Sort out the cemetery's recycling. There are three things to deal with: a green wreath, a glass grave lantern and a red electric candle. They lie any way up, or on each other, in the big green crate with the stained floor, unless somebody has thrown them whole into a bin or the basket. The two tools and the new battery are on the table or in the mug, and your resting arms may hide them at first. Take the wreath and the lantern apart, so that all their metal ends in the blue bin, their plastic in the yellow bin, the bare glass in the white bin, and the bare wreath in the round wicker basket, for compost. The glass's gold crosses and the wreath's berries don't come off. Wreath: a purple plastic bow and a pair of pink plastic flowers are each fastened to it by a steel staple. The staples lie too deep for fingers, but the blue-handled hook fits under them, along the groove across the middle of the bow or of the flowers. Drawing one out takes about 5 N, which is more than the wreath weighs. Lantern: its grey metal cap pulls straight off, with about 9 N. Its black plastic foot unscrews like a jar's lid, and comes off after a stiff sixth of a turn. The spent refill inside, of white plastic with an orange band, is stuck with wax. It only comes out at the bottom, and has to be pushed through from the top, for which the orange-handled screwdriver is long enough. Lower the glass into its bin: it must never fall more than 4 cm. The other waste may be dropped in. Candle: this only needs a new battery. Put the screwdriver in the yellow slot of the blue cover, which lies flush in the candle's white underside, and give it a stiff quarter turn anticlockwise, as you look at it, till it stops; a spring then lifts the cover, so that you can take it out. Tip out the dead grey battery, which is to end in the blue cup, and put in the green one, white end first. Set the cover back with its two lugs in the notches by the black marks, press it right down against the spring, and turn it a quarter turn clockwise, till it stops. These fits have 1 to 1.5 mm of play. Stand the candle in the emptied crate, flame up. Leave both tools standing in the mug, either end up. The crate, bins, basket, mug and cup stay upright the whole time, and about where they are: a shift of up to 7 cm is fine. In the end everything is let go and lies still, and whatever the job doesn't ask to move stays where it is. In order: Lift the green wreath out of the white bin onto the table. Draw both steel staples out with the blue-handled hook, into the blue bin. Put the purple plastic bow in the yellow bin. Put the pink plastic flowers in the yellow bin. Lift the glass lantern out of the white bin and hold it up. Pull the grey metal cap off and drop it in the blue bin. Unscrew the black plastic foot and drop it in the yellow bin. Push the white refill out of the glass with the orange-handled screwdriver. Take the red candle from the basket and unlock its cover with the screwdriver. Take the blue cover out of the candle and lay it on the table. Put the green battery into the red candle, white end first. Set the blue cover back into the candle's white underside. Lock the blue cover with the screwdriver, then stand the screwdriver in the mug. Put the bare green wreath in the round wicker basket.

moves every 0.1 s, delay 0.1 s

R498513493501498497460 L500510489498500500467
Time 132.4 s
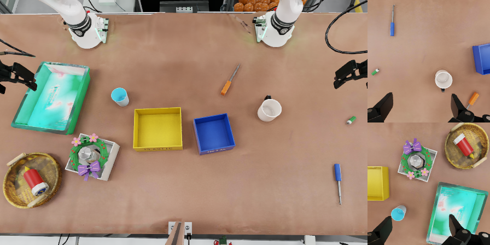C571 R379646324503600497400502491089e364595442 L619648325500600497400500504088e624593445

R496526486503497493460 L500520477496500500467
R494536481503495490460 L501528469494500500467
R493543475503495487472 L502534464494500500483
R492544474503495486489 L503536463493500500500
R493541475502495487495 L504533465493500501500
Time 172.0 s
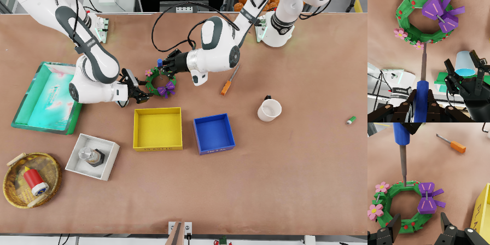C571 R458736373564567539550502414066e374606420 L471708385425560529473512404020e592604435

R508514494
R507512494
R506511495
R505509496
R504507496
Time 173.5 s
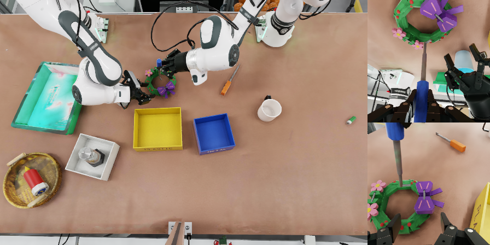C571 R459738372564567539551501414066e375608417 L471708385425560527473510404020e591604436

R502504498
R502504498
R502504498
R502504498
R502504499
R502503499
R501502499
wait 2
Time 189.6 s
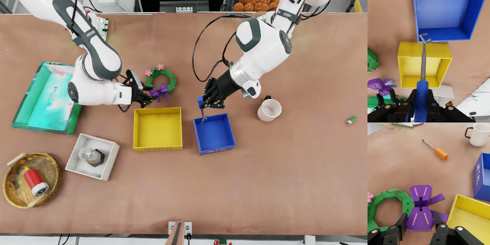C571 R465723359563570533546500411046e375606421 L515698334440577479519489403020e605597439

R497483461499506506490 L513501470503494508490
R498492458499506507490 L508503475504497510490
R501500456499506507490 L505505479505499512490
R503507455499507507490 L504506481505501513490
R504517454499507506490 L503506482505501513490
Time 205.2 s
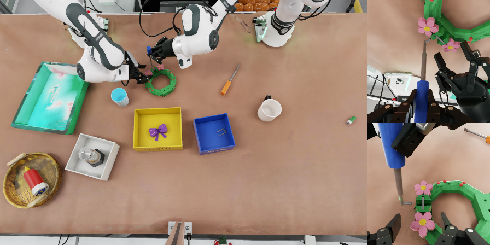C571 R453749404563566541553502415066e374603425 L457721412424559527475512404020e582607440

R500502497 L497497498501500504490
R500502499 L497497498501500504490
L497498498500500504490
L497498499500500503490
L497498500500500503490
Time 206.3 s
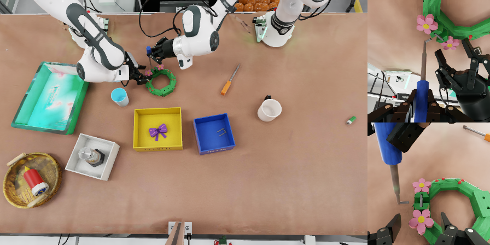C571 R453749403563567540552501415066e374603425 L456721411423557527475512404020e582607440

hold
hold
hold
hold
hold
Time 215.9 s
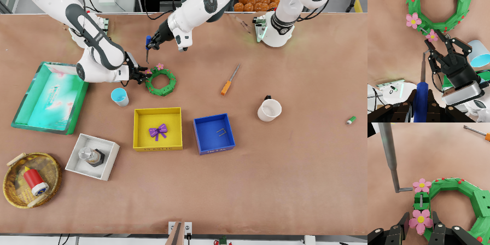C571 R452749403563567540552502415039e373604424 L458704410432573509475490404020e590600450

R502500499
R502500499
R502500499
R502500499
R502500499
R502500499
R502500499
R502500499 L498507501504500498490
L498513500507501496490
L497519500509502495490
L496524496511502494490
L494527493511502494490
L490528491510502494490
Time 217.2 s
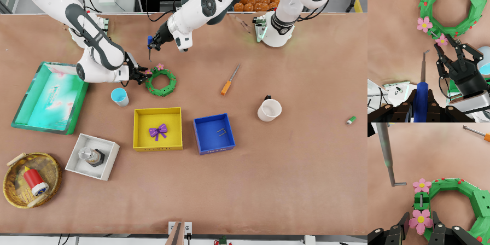C571 R452749403563567540552502415039e373604424 L460708413436575517474500403020e590601449

L487526490508502496490
L485524490507502497490
L485518491505501498490
L486516491504501499490
L487514491
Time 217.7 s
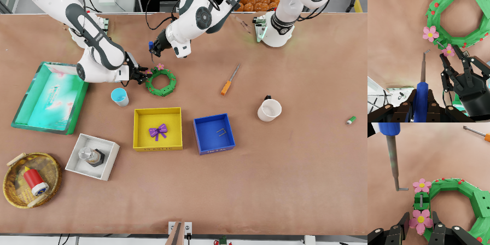C571 R453749403563567540552502415039e373604424 L460715412441577524474509404020e586603446

L489511491
L489512491
L489512491
L489512491
L489512491
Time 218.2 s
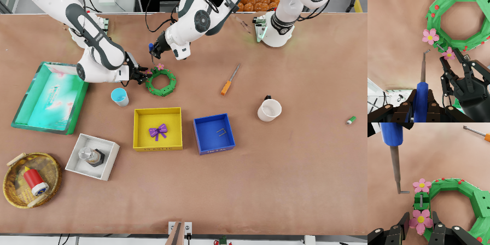C571 R453749403563567540552502415039e373604424 L460717412441577525474511404020e584604445

L489511491
L489511491
L488509491
L488507491
L487506491
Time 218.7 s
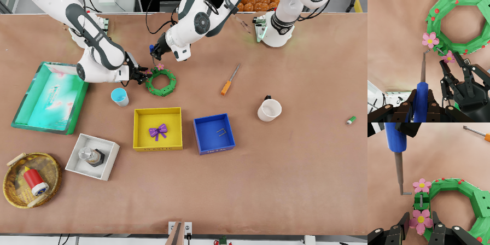C571 R453749403563567540552502415039e373604424 L461719412442578525474511404020e583605444

L487506491
L487506492
L488506492
L488506492
L488506492
L488506492
L488506492
L488505493
L491504495
L494502498
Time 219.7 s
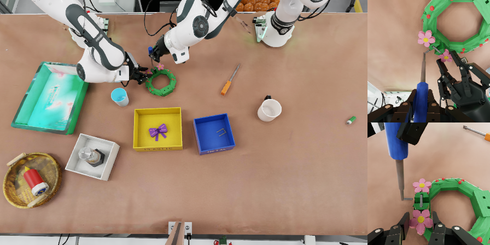C571 R453749403563566540552502415039e373604424 L459721410441577525473511404020e582606443

L497499500
L498497501
L499497501
L499497501
L500498502
L500498502
L500498502
L500498502
L500498502
L500498501
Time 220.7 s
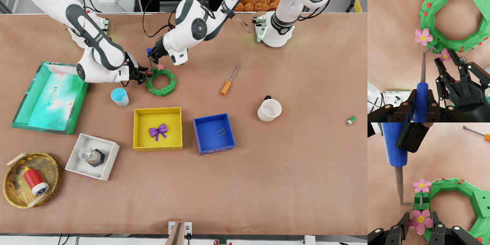C571 R453749403563566540552502415039e373604424 L457721409441577526473511404020e581607442

L500498501
hold
L502498500
L503498499
L504498497
L505498496
L506498495
L506498494
L507498494
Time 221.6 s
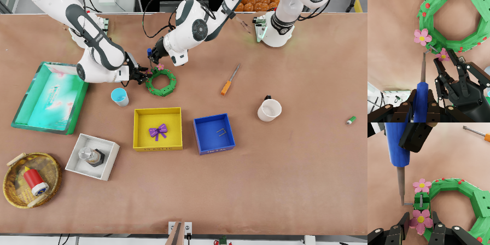C571 R453749403563566540552502415039e373604424 L458721409441576526473511404020e581607442

L507498493
L508498493
L508498493
L508498492
L509498492
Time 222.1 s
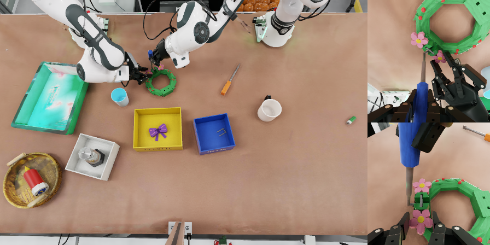C571 R453749403563566540552502415039e373604424 L459721406441576526473511404020e581607441

L509498492
L509498491
L508498494
L506498497
L505498499
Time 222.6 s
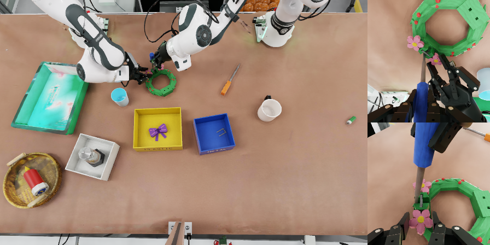C571 R453749403563566540552502415039e373604424 L461721403440576526473512404020e582607440

L504498500
L504498500
L504498500
L504498500
L504498500
L504498500
L504498501
L503498502
L503498502
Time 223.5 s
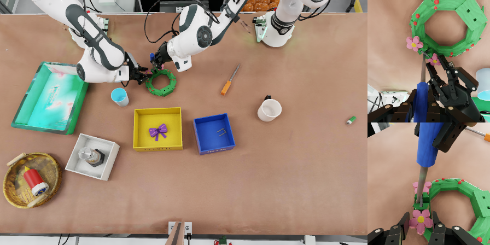C571 R453749403563566540552502415039e373604424 L461721403440576526473512404020e582607440

L503499502
L503499502
L503499502
L503499502
L503500502
L504500502
L504501501
L503501501
L503501501
L503501501
L503501501
L503501501
L503501501
L503501501
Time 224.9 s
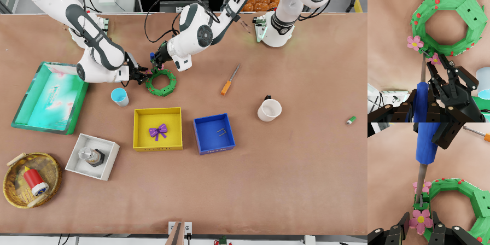C571 R453749403563566540552502415039e373604424 L461721403440576526473512404020e582607440

L502501501
hold
hold
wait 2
L498500501497500498490
L497499503495500497490
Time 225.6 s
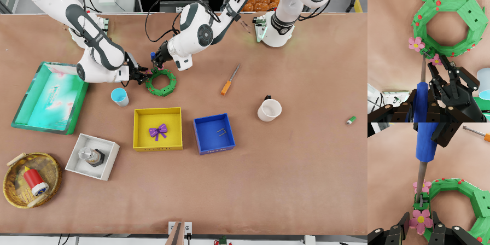C571 R453749403563566540552502415039e373604424 L462721403441576526472511405020e583607441

L495498505494499496490
L495497506494498496490
L495497506494498495490
L496496505494498495490
L496494505494497496490
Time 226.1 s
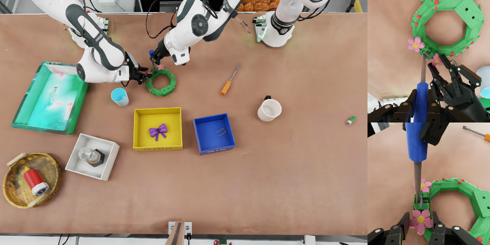C571 R453749403563566540552502415039e373604424 L461720406445581521471505404020e582606443

L496492504494497496490
L496488504494498497490
L496484503495498497490
L496479503495498498490
R498501500 L496475503495497499490
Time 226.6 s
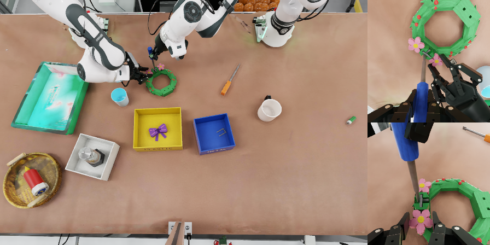C571 R453749403563566540552502415039e373604424 L460719408450586514471498404020e582605447

R498501500 L495473503496497499490
R498501500 L495472503496498499490
R498501500 L496474503496498498490
R498501500 L497478504496498498490
R498501500 L498482505497498497490
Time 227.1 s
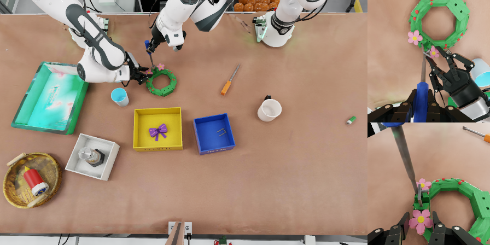C571 R453749403563566540552502415039e373604424 L458710409452587507472492404020e585603450

R498501500 L498483506497499497490
R498500500 L499489504499499497490
L499493502
L499498500
hold
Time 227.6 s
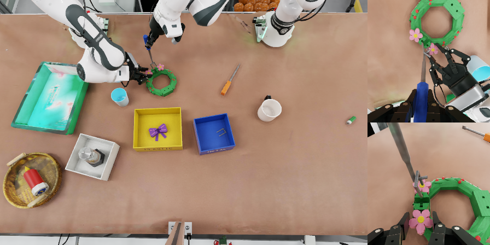C571 R453749403563566540552502415039e373604424 L458705410454589503472489405020e587601452

L498501500
L498501501
L498500501
L498501501
L498501501
L498501501
L498500501
L498500501
L497500500
L497500500
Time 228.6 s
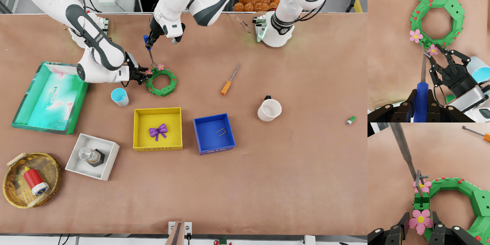C571 R453749403563566540552502415039e373604424 L458705410455589504472490405020e587601452

L497500500
L497500500
L497500500
L497500500
L497499499
L496499499
L496499499
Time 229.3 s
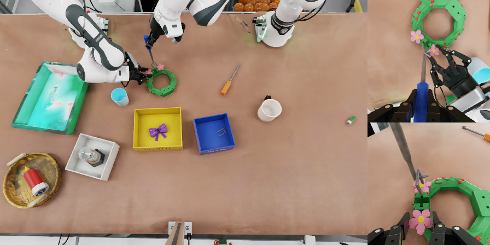C571 R453749403563566540552502415039e373604424 L458705410455589504473490404020e587601452

L496499499
L496499499
L496499499
L496499499
L497500499
L498501499
L498502499
L499503499
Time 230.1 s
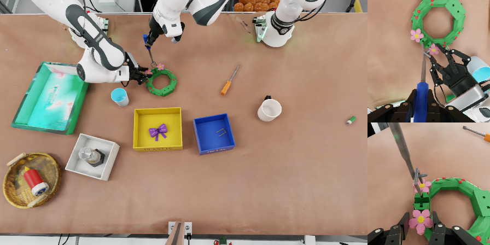C571 R453749403563566540552502415039e373604424 L458704411455589504473490404020e587601452

L499503499
L502489494499499500490
L506475489499498500490
L507473489
L516478481500497501490
L524488474501495501490
L529496469501494500490
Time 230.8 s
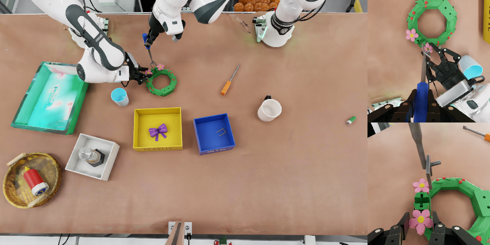C571 R453749403563566540552502415039e373604424 L459697405454589502475489404020e590600452

L535502466501494500490
L537502466501494500490
L538501468501494501490
R496493497 L538500468501494501490
R491486494 L538500469500495501490
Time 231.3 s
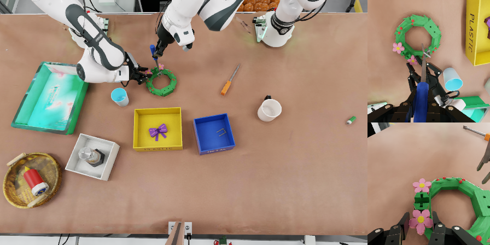C571 R452749403563566540552502415039e373603424 L469697390456590497485490402020e593599450

R487480491 L536500470500495501490
R486472486 L536500469500496502490
R486466483500502502490 L536500468500496502490
R488464482500502502490 L536500469500496502490
R495462478499504503490 L535499469501495502490
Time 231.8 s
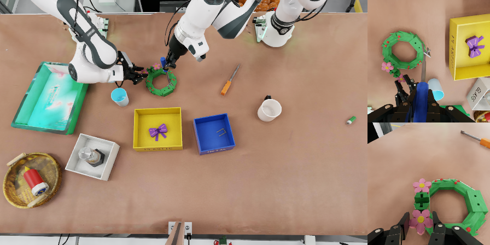C571 R448741399563566541553502415039e371600431 L480697375457590493494489401020e596598448

R502461475499505503490 L534499470501495502490
R507461472499505503490 L533499471501496503490
R512462466500506502490 L533500471501496503490
R515464461500507502490 L533500471501496503490
R516467458500507502490 L533500471501495502490
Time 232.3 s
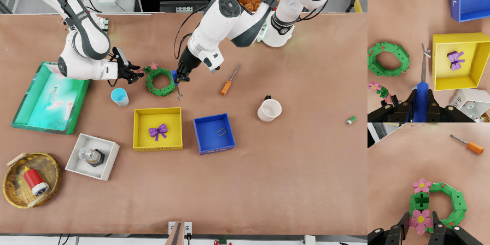C571 R447728391562569537548504412039e371596442 L491697361457590489503489401020e599597446

R517473454500508502490 L532500471501495502490
R518478451500508502490 L531500470501495503490
R518482450500509502490 L530499470500496503490
R519489446500509502490 L529499468500496503490
R520495442500510502490 L528500467500496502490
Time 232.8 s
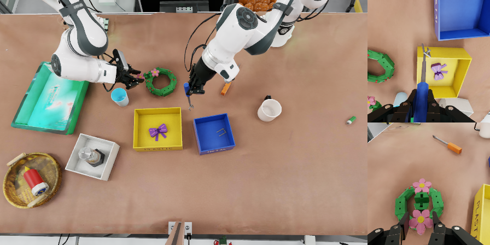C571 R450718377561573530539505408039e371595443 L503697347459590485512489401020e600597443

R522501440500510501490 L527500466501496502490
R523507438500511501490 L525500465501496503490
R523511437500511501490 L523501463500496503490
R524513437500511501490 L521503462500496503490
R525515437500511501490 L518506466501497505490
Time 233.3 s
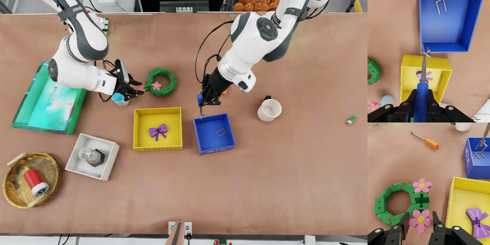C571 R452715360560577521528505404039e370598436 L515696335459590482520490403020e602598441

R525518437500512502490 L515507470502498506490
R525520438499512502490 L514508473503498507490
R524525439499512502490 L511508478504499509490
R524529441498511502490 L509508482504500511490
R523532443498511501490 L508509485504501512490
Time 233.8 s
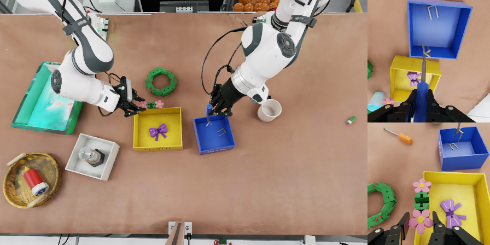C571 R456718342558580512514504401039e371603424 L523697326454587484526496403020e602599437

R522539448498510501490 L509510486505501514490
R521546453499509501490 L510511486506501516490
R518541464499507500490 L506509488504501513490
R516546473500505500490 L508509486505501514490
R514551481500503499490 L508509486506501516490
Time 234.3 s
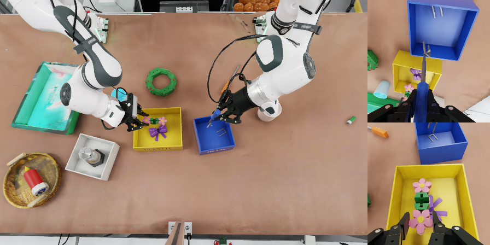C571 R458728329557582504505502400039e374610414 L528700323441580492526509404020e603600432

R513542485500503499527 L511510484507501520490
R512532487499502499527 L515512481508500522490
R512506488499501499527 L518514478509500523490
R512484488498500499522 L518514477509499524490
R511470490498500499507 L517513476509499524490
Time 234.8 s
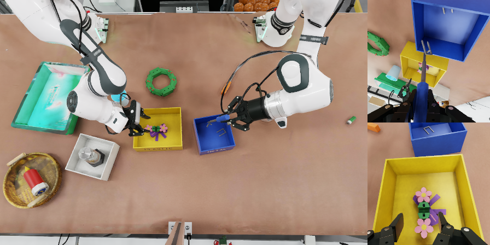C571 R459735326557582504503503400062e375615409 L535702321424565502521527406020e604604424

R509465494 L515513476508499523490
R506471497 L511511479506499519490
R505485499 L510510479506498519490
R504498499 L509509480505498519490
R504508499 L509508480505498518490
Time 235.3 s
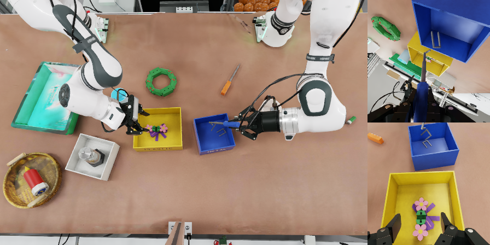C571 R461722325558582502504500400066e374611414 L542705317411544510512544411020e607612412

R504512499 L506507482502498514490
R504513499 L505507482501498512490
R504512499 L503505484501497511490
R505512499 L503504485501497511490
R505512499 L505505485501497512490
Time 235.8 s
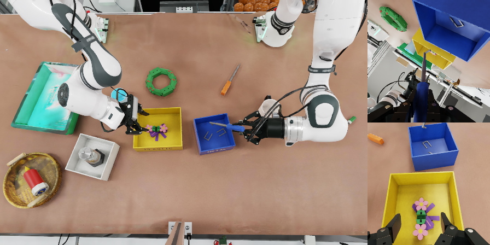C571 R461721325558582502504500400066e374610415 L545707315406531513505552415020e609619404

R505512499 L506505485502497512490
R505512499 L507506484502497512490
R505512499 L505505485501497510490
R505512499 L502504486499496507490
R505510498 L499502487498496505490
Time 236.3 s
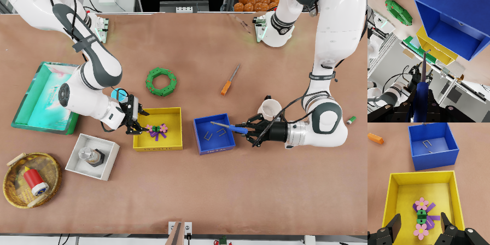C571 R461722325557582503503501400066e375610414 L548708313404522515500556417020e611623400

R504507497 L498500488498496505490
R503504495 L498500489498496505490
R503502494 L499501489498496504490
R503502494 L499501490498496504490
R503502494 L499501490498496504490
R503502494 L499502490498496504490
R503501494 L499502490498496504490
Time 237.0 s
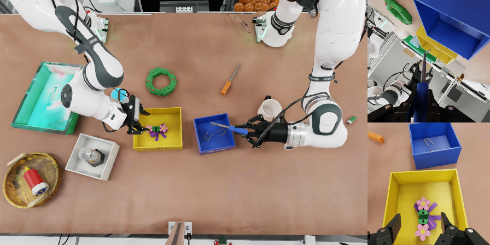C571 R461724326557582504503502400066e375611414 L548708313403522515500556417020e611624400

R503501495 L499502490498496504490
R502500496 L499502490498496504490
R501499498 L499502490498496504490
R501499498 L500503491498497504490
R501499498 L501504493498498502490
